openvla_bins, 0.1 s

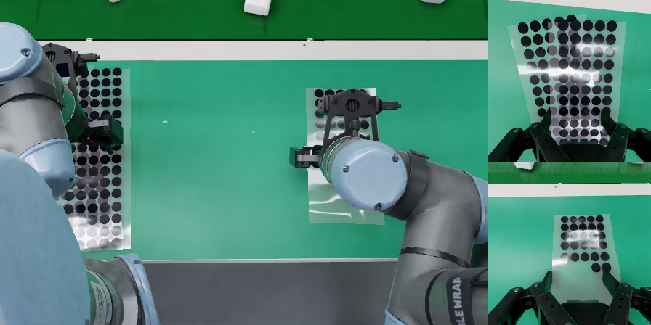R 148 -15 916, 3 -10 99, 100 2 -3, 87. L -262 -19 910, 2 33 94, 100 -8 1, 88. Camera 860, 2 -34 -94

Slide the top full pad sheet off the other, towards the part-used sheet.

130 128 128 126 128 128 254 131 128 128 128 128 128 255
